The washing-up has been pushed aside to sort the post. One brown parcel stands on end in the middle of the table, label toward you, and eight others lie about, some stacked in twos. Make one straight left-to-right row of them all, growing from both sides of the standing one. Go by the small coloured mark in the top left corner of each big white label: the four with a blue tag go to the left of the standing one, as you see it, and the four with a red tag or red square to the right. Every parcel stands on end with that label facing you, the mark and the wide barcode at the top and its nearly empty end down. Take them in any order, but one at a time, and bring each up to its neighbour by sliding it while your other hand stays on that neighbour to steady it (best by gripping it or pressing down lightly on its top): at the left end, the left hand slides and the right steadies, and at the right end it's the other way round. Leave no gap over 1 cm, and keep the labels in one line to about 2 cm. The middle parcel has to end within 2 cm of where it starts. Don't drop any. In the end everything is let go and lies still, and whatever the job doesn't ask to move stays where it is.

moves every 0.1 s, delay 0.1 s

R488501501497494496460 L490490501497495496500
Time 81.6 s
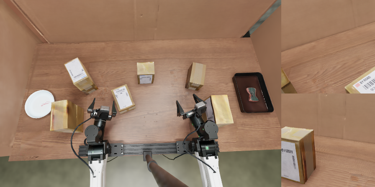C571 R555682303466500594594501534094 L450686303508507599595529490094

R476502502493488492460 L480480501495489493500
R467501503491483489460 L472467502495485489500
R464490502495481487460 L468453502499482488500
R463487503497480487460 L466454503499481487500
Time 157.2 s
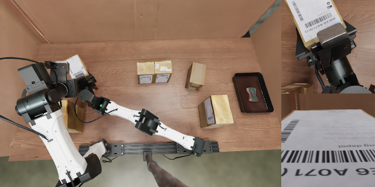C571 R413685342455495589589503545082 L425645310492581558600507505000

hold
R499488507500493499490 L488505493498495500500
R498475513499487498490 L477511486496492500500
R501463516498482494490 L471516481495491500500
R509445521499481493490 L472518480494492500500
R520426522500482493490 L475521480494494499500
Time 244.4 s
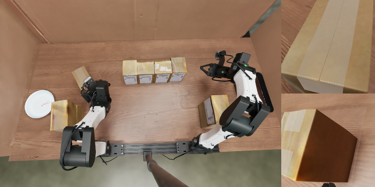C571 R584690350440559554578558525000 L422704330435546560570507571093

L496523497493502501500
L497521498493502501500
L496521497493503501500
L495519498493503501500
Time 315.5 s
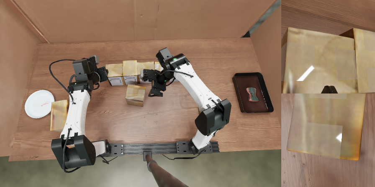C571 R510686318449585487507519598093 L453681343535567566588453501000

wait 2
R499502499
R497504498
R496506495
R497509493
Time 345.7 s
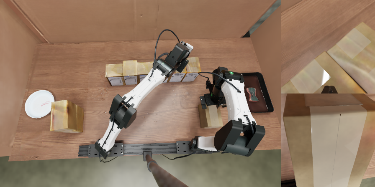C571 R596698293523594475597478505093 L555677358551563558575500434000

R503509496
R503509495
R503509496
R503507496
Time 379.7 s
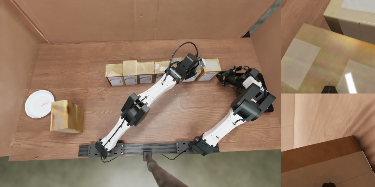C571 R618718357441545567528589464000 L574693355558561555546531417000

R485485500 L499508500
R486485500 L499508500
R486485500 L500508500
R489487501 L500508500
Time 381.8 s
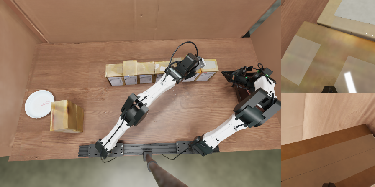C571 R623702349444548568524587458000 L573692354557562554546530417000

R525475484507499496500 L503435503510500489500
R521477489509499495500 L490430499507499490540
R515480493508498495500 L477423495505497490540
R511486497506498496500 L480430494505498491540
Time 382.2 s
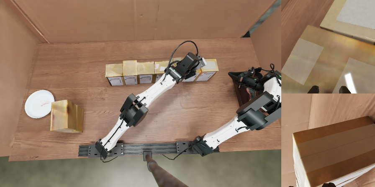C571 R627696343443546568523589460000 L571686353558561555546531417039

R513486497506499495500 L477439496503497492540
R513491498505500496500 L469459497498496495540
R513494498503500497500 L460470496495494496525
R512495499503501497500 L457466496495494495510
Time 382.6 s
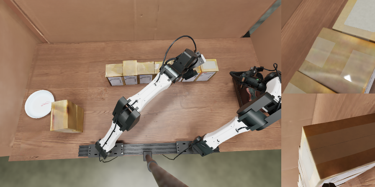C571 R627693343442544568525589463000 L562678350556563554549528417091

R512498500503501496500 L457461493496494494500
R512500499502501497500 L458459491497494493500
R511500499 L459463490496494493500
R510500500 L459467490496494493500
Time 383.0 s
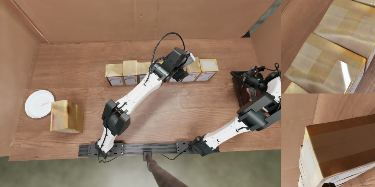C571 R628691343443544569526590464000 L547674346551568553554522419093

R506503500 L459471490496494494500
R502504500 L459473489497494494500
R501505500 L460472488498494494500
R501505500 L460472488498494495500
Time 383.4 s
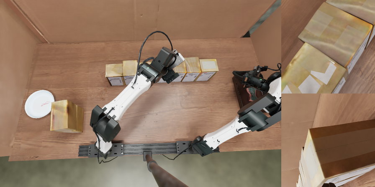C571 R629691343444544570528590466000 L533672341547572550559517421093

R501505500 L460473488499494495500
R501505500 L460474489499494495500
R500503500 L460476488499494495500
L461477489500494495500
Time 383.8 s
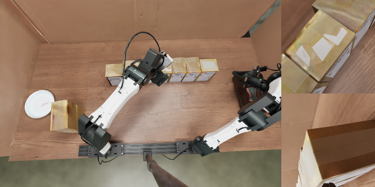C571 R630692343444544570527590465000 L519669336543576549564513424093

L461477489501494496500
L460478488501494496500
L461479489501494496500
L461479489502494496500
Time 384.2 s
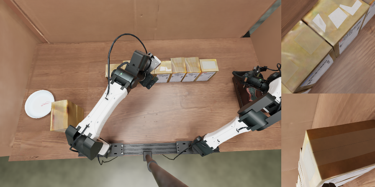C571 R630692343444544570527590465000 L505667332539578549569511429093

L461480489502495497500
L461481488502496497500
L462481488503496497500
L462482488504497497500
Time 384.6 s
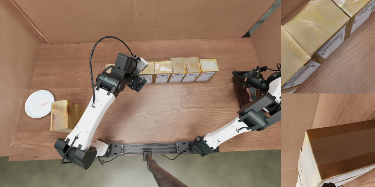C571 R630692343444544570527590465000 L490665327534580549575509434093

L463483488504497498500
L463484487504497498500
L463484487504497498500
L464485487505497497500
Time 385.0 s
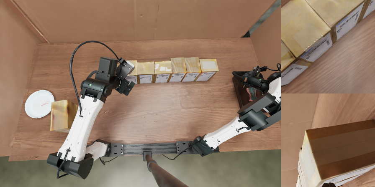C571 R630692343444544570527590465000 L476664322530581550579508439093

L465485486505498497500
L465486484505498497500
L466486484506498497500
L467486484507498497500
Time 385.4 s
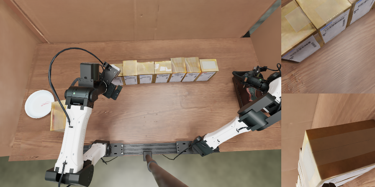C571 R630692343444544570527590465000 L462663316527581552584507446093

L467487483507498498500
L468487483506498498500
L469489482507498498500
L469490482508497498500
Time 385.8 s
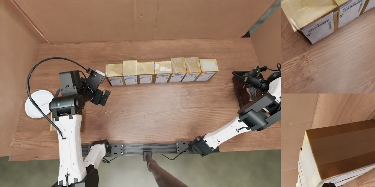C571 R630692343444544570527590465000 L449662309524580555588505453093

L470490481508497499500
L471490481508497499500
L471491482508497500500
L471493482508497501500
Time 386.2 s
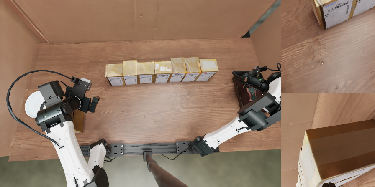C571 R630692343444544570527590465000 L436663301519579558593504464093

L471494481508496501500
L471495480508495502500
L472495480508495502500
L473495479507495503500
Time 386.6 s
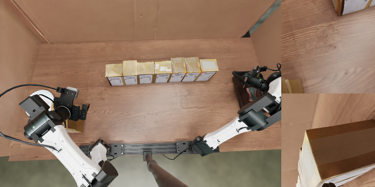C571 R630692343444544570527590465000 L425665292513578561597502476093

L472496478507495503500
L471498479507494503500
L471500477507493503500
L473501475507493502500
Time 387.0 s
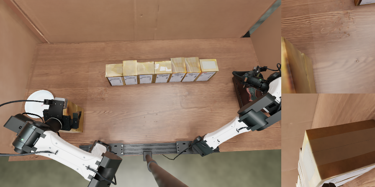C571 R630692343444544570527590465000 L416666282506578563599500490093

L474500474507493503500
L475501475507493504500
L479501478507493505500
L482500481507494505500
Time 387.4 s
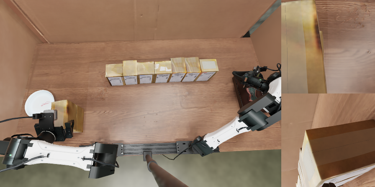C571 R630692343444544570527590465000 L408669271499576565600498504093

L484498485506496504500
L486498488506497504500
L489497494505498505500
L490498496505498505500
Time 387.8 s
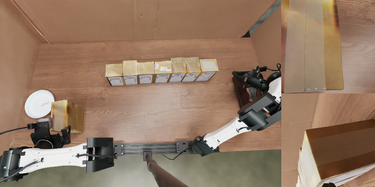C571 R630692343444544570527590465000 L405671266495575566600498509093

L491499497505497504500
L490500497504497504500
L490500497504497504500
L489500497504496504500
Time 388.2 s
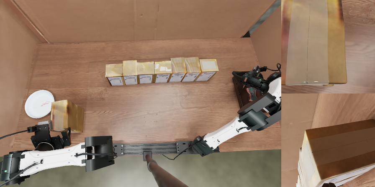C571 R630692343444544570527590464000 L405672264494574567599497512093

L488500496504496504500
L489499498504497504500
L490497499504498504500
L491495501504499504500
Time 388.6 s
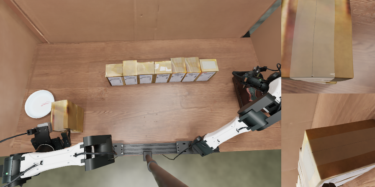C571 R630692343444544570527590464000 L404674263492574567599496515093

L491494501504499504500
L492494501503499504500
L492494501503499504500
L493495501503499504500
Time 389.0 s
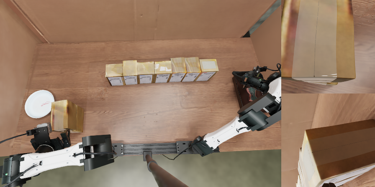C571 R630692343444544570527590464000 L403674263491572568599497516093

L495496501502499503500
L497497501
L499498500
hold
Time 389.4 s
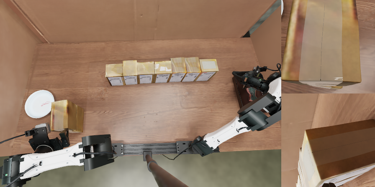C571 R630692343444544570527590464000 L402673263490571570599499516093

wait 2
L499502499500500501500
L498505499500500502500
L498507499
L501510500501501501500
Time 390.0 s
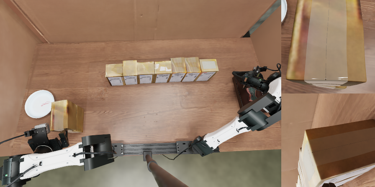C571 R630692343444544570527590464000 L401673263487571570599501517093

L502512500501501501500
L502512501
L502511501501500502500
L503511501
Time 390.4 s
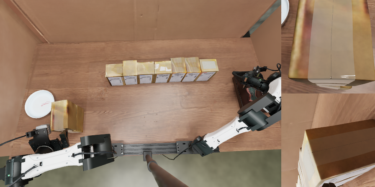C571 R630692343444544570527590464000 L400676262486570570599504516093

L503511501501500501500
L503511501501501501500
L503509500
L504506501
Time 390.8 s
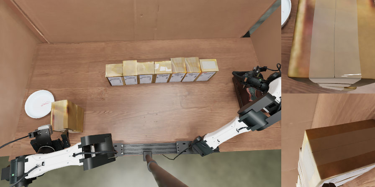C571 R630692343444544570527590464000 L399679262484569571598505516093

L504504501
L504504501
L504504501
L504504501
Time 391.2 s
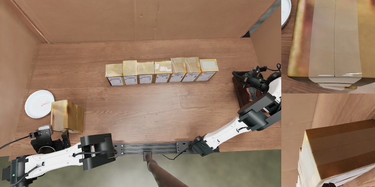C571 R630692343444544570527590464000 L400679262485569571599505516093

L503503501
L502501500
hold
hold
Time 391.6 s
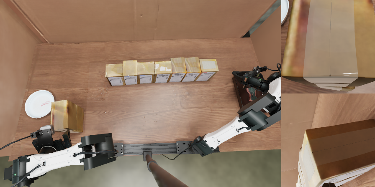C571 R630692343444544570527590464000 L400680262485569571599505516093

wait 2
L500498502
L498496504
L498494505499500499500
L496492506
L496491505
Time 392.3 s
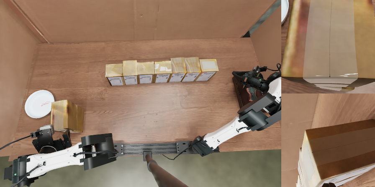C571 R630692343444544570527590464000 L401680263486569571599504516093

L493489505498500499500
L492489505497500499500
L491489506497500498500
L491492504497499497500
